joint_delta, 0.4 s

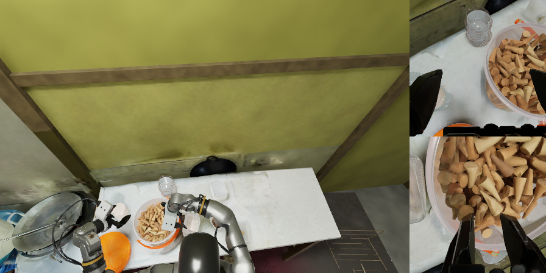R joints -105 -5 65 31 2 -11 78, 249 153 221, 7 31 -95, 12 94 32, 25. L joints 19 84 63 6 -33 54 -82, 235 342 289, 70 -41 -58, -49 -87 3, 82. Camera -81 0 1132, 66 -1 -75, -1 -100 1

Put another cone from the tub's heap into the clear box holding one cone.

R476622546669445303468496
